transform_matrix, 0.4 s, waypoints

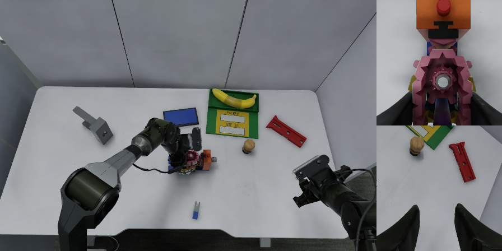R 238 -294 267, 61 4 -79, 50 -80 34, 34. L 346 36 86, 2 -28 -96, -100 -6 0, 51. Camera 17 27 952, 46 0 -89, 3 -100 2
right matrix: 0.619 0.499 0.607 0.238 0.603 -0.797 0.040 -0.294 0.503 0.341 -0.794 0.267; gripper: 0.034
left matrix: 0.057 -0.998 0.018 0.346 -0.958 -0.060 -0.280 0.036 0.281 -0.001 -0.960 0.086; gripper: 0.051

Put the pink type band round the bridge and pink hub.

right matrix: 0.620 0.506 0.599 0.254 0.605 -0.795 0.046 -0.296 0.500 0.334 -0.799 0.267; gripper: 0.039
left matrix: 0.059 -0.998 0.018 0.346 -0.958 -0.062 -0.280 0.036 0.281 -0.001 -0.960 0.086; gripper: 0.090
